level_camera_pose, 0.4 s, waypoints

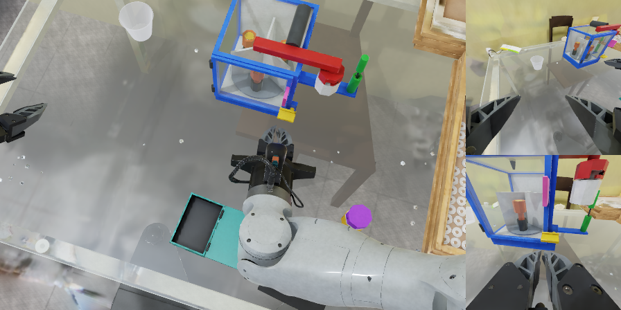R 84 794 327, 15 37 92, 99 0 -17, 7. L -355 680 355, 53 58 62, 75 1 -66, 79. Camera 834, 0 94 34, 100 0 0
R521698332515537592599500483007 L411670339553558562575501434079

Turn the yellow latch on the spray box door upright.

R521699333515538591599500483000
